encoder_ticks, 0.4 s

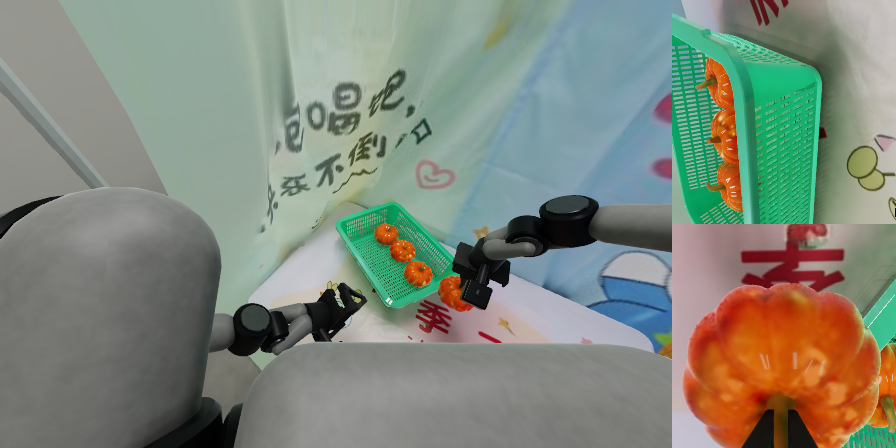R joints -61 77 -83 -116 -36 -20 -53, 349 -243 192, -1 2 -100, 52 86 1, 5. L joints -24 69 -81 -126 -68 4 -2, 301 22 147, 36 -73 -58, -26 52 -81, 89. Torso joints 684. Base. Camera 66 61 686, 69 0 -72, 0 -100 1
1353,2919,1100,734,1642,1820,1445,5,1776,2829,1124,617,1277,2098,2024,89,684,0,0,2048

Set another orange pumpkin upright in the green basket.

1368,2844,1146,743,1663,1853,1393,0,1776,2829,1124,617,1277,2098,2024,90,684,0,0,2048
